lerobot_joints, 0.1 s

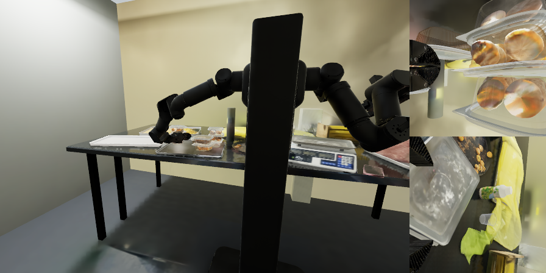R joints 26 -24 -73 -151 -9 74 86, 269 -440 287, 75 33 -57, 38 -92 -3, 105. L joints 24 62 7 -51 126 48 -53, 357 587 87, 95 -29 -7, 7 -2 100, 0. Camera -950 10 391, 93 32 -21, 32 -95 1
{"right_j1.pos": 25.9, "right_j2.pos": -24.2, "right_j3.pos": -73.3, "right_j4.pos": -150.9, "right_j5.pos": -8.6, "right_j6.pos": 74.0, "right_j7.pos": 85.5, "right_grip.pos": 100, "left_j1.pos": 24.1, "left_j2.pos": 62.3, "left_j3.pos": 6.9, "left_j4.pos": -50.8, "left_j5.pos": 126.2, "left_j6.pos": 47.9, "left_j7.pos": -52.8, "left_grip.pos": 0}

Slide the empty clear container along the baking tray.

{"right_j1.pos": 25.9, "right_j2.pos": -24.2, "right_j3.pos": -73.3, "right_j4.pos": -150.9, "right_j5.pos": -8.6, "right_j6.pos": 74.0, "right_j7.pos": 85.5, "right_grip.pos": 100, "left_j1.pos": 27.5, "left_j2.pos": 62.3, "left_j3.pos": 7.7, "left_j4.pos": -52.1, "left_j5.pos": 125.0, "left_j6.pos": 47.2, "left_j7.pos": -54.6, "left_grip.pos": 27}
